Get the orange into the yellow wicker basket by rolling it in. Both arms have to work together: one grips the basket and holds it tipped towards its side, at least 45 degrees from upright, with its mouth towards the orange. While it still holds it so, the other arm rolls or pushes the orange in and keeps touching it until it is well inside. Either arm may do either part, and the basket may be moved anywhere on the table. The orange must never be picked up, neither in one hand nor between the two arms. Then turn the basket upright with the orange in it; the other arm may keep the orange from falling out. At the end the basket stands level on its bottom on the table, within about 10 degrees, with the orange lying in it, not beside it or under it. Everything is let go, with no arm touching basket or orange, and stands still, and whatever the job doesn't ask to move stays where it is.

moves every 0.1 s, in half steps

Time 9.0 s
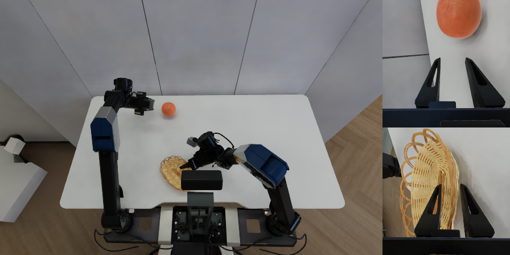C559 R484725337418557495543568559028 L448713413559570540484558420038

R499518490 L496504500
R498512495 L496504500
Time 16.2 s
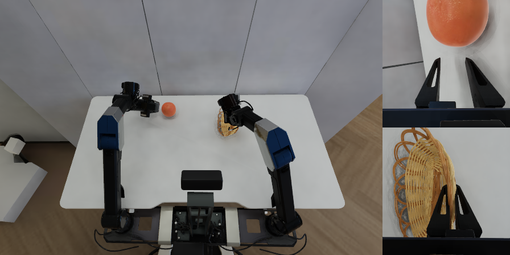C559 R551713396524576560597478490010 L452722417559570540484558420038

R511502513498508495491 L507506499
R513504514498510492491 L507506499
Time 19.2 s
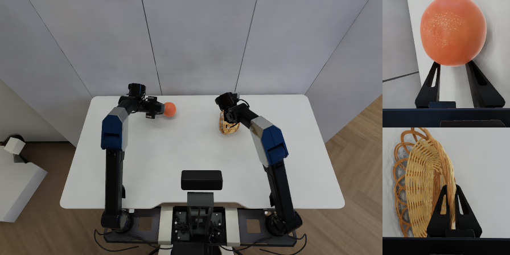C559 R553714399533574558594472482010 L459725416559571538486556418038

R503512499 L559496487486502488500
R503512499 L576500482481502485500
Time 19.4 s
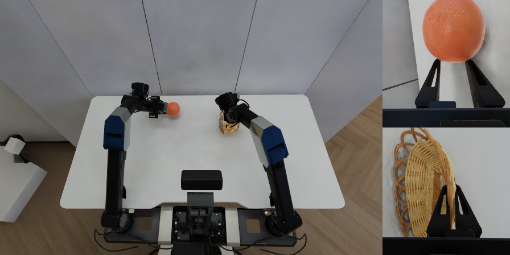C559 R553714400532574559595473482010 L465724415562570535489552415038

R504512497 L582502478478502481500
R503512499 L585504477476504481500
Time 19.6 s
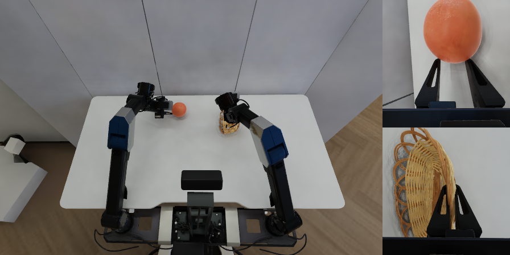C559 R553714400532574559595473482010 L472723413567568530492546412038

R503512499 L564508482483504486500
R503512499 L563514480483502486500
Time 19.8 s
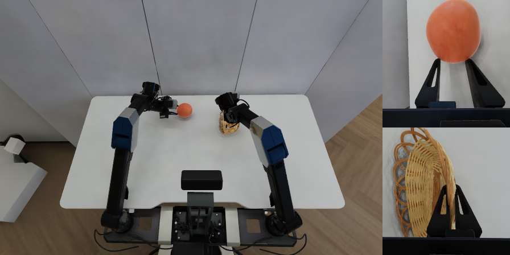C559 R553714400532574559595473482010 L478723412570566526494542409038

R503512499 L570512479477498483500
R503512499 L564510478481500485500
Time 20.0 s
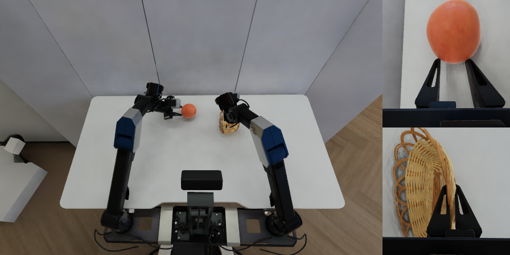C559 R553714400532574559595473482010 L483723411573564523498536407038

R503512499 L569512478483502484500
R503512499 L571510477481498481500
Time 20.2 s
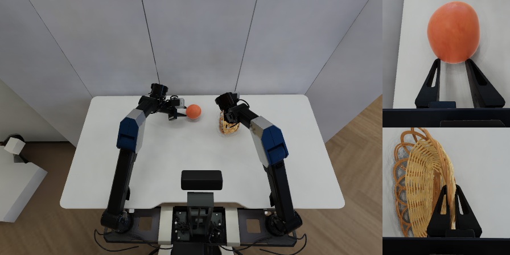C559 R553714400532574559595473482010 L490723409578560520502530405038

R503512499 L564510478483500484500
R503512499 L566510474483500484500
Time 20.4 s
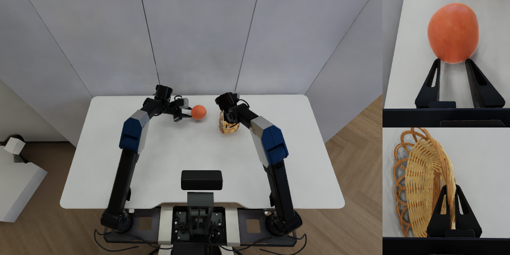C559 R553714400532574559595473482010 L497723407581556517504524403038

R503512499 L571510477482496479500
R503512499 L563510480487498482500
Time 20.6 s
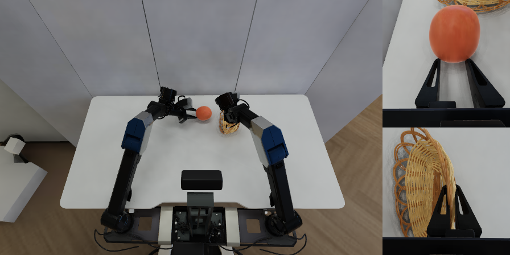C559 R553714400532574559595473482010 L503724405584551516508517402038

R503512499 L562506477487498482500
R504512497 L569502478483494477500
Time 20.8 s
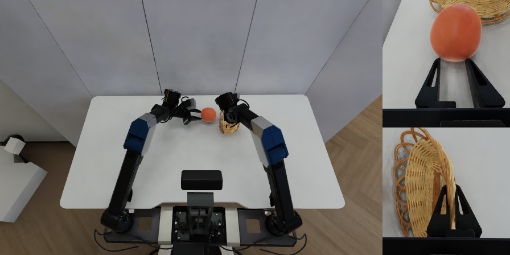C559 R553714400532574559595473482010 L509724404587546515512511401038

R503512499 L559502479489496483500
R503512499 L557504478491498486500
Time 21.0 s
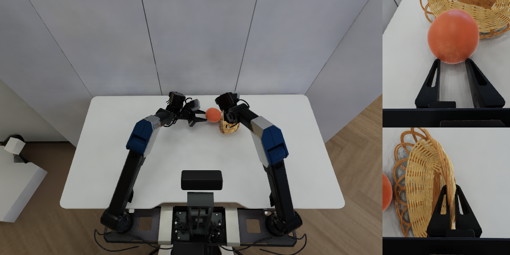C559 R553714400532574559595473482010 L515724402590541515514506401038

R503512499 L560502482489494483500
R503512499 L561494480492498489500
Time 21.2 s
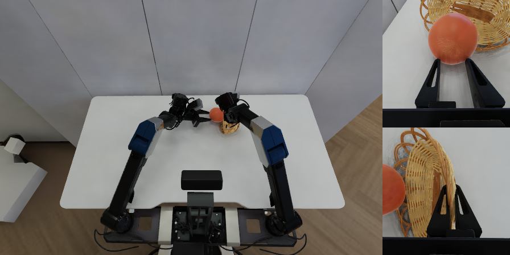C559 R553714400533574559594472482010 L520723401591537516517502401038

R503512499 L557490478
R501512498 L552480483
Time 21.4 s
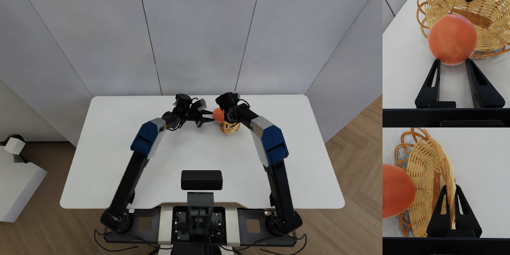C559 R554714400534574559594472481010 L524722401591537517518501402038

R499512497 L559474479
R496512498 L555478477
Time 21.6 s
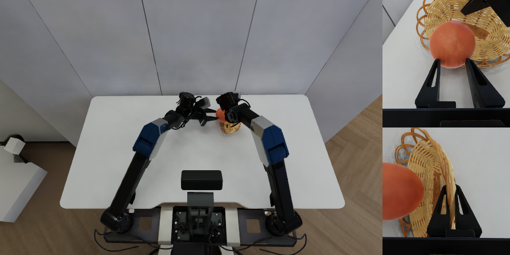C559 R555714400534574559594472481010 L529717400592536517518502402038

R495512497 L548490478
R495512497 L534504484
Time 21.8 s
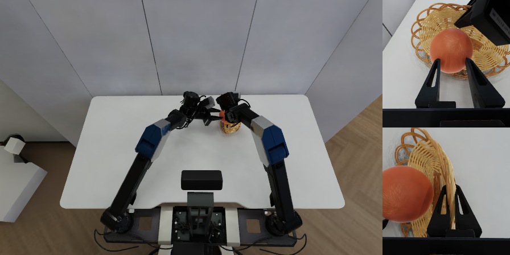C559 R555714400534574559594472481010 L532715399592535517517502402038

R495512497 L525512488
R497510496497498505491 L520516488
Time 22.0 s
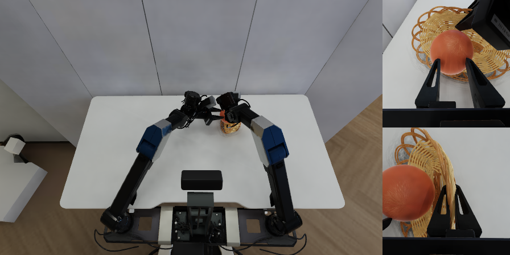C559 R555714400534574558594472481010 L533715399592535517518503402038

R500510496498498508491 L517518486
R503512495499498518491 L515516485
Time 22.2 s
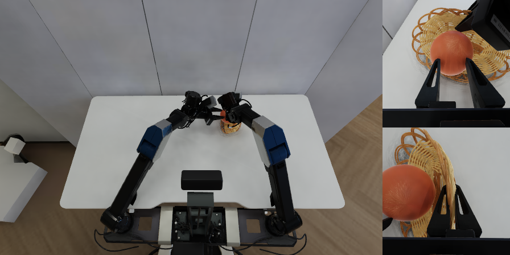C559 R555715400531575559595476481010 L534715399592535517517503402038

R506512494502498526491 L515512485
R511510492504498534491 L517508484
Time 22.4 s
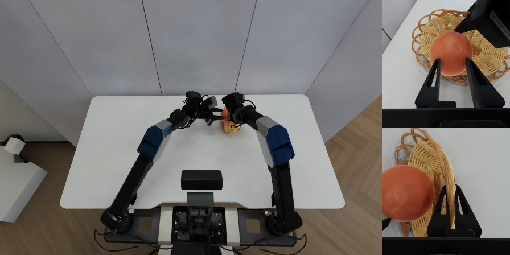C559 R557716400524577560597485481010 L535714399592535517517503402038

R514508491506498540491 L518506487
R514510491507498542491 L518508487
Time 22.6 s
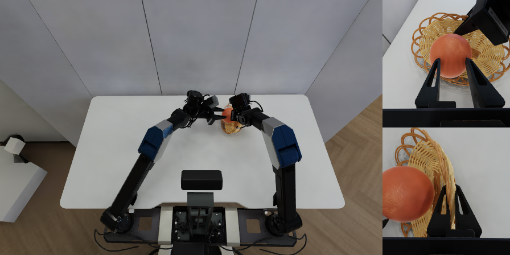C559 R558717399513578562598498481010 L537712398592534516516503401038

R514512491507498542491 L516512488
R513512493506500540491 L516516488
